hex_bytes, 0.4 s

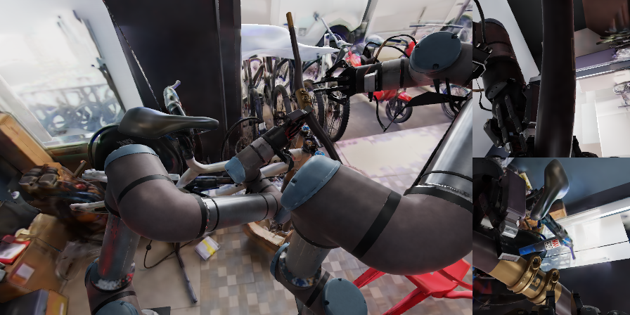R 246 366 658, -82 37 43, -19 -89 41, 19. L 217 432 607, 79 -33 52, 14 92 37, 36. Camera 1841, -3 72 69, 100 3 0

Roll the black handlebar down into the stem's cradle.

7537217CE6CB9D73AC5C98C1886816B418206B3FFE
